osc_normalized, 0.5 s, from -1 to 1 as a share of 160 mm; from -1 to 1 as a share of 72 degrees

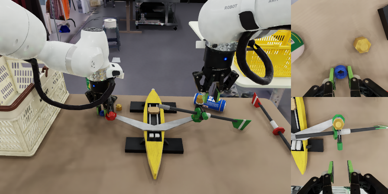R 490 -208 195, -1 0 -100, 10 -100 0, 33. L 635 176 15, 1 1 -100, -35 -94 -1, 27. Camera -93 -8 585, 83 1 -56, 2 -100 2

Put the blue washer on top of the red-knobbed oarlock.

[0.000, 0.000, 0.000, 0.000, 0.000, 0.000, 0.26, -0.018, -0.015, 0.334, -0.002, 0.002, 0.015, 1.00]
